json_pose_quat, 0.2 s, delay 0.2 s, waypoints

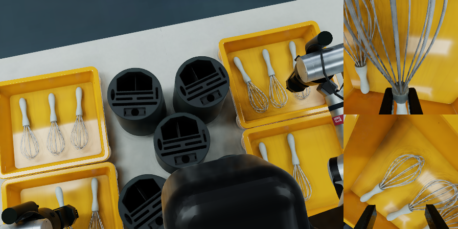R 415 -418 88, 18 -12 -98, -63 75 -21, 63. L 159 357 69, 11 -9 -99, -11 99 -11, 14. Camera 146 41 1097, 23 -5 -97, -21 -98 0
{"right": {"position": [0.415, -0.418, 0.088], "rotation": [0.065, -0.344, 0.932, -0.090], "gripper": 0.063}, "left": {"position": [0.159, 0.357, 0.069], "rotation": [0.055, -0.057, 0.996, -0.050], "gripper": 0.014}}

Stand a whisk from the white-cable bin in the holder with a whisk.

{"right": {"position": [0.429, -0.426, 0.086], "rotation": [0.078, -0.250, 0.960, -0.100]}, "left": {"position": [0.160, 0.357, 0.069], "rotation": [0.051, -0.056, 0.996, -0.049], "gripper": 0.000}}
